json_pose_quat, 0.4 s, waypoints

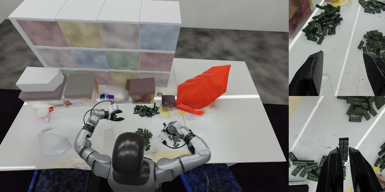R 253 -149 107, 12 30 -95, 69 66 30, 11. L 350 124 133, 30 -80 -52, -91 -41 9, 53. Camera -110 -48 1073, 55 3 -83, 7 -100 1
{"right": {"position": [0.253, -0.149, 0.107], "rotation": [0.004, -0.380, -0.910, -0.165], "gripper": 0.011}, "left": {"position": [0.350, 0.124, 0.133], "rotation": [0.298, 0.746, -0.454, 0.386], "gripper": 0.053}}

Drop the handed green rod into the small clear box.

{"right": {"position": [0.281, -0.078, 0.196], "rotation": [0.008, -0.190, -0.932, -0.309], "gripper": 0.000}, "left": {"position": [0.318, 0.036, 0.200], "rotation": [0.414, 0.623, -0.539, 0.387]}}
